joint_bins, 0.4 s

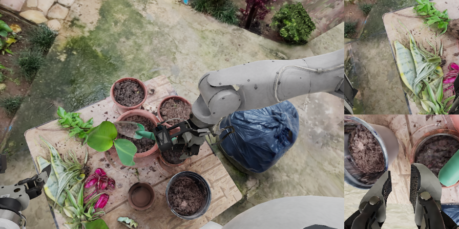R joints 15 -55 -29 -101 12 -18 52, 326 -57 166, -22 37 -90, 93 -21 -31, 22. L joints 84 -85 -118 -117 60 -35 -69, 452 345 229, 79 -23 -58, -27 -96 1, 121. Camera 191 177 890, 32 -33 -89, -47 -87 15

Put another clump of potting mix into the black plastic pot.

126 130 133 144 110 121 122 48 128 128 128 128 128 128 128 255
